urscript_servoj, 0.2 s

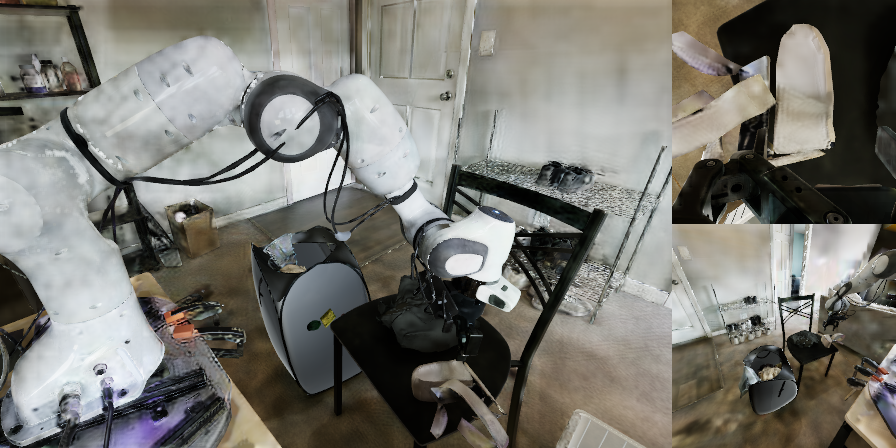R joints -29 63 0 -82 4 139 9, 586 -318 -142, -7 6 -100, 63 77 0, 81. Camera 2 -571 479, 59 67 -45, 74 -68 -3
servoj([-0.4992, 1.1029, -0.0025, -1.4230, 0.0648, 2.4346, 0.1487])
rq_move(20)

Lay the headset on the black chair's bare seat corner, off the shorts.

halt
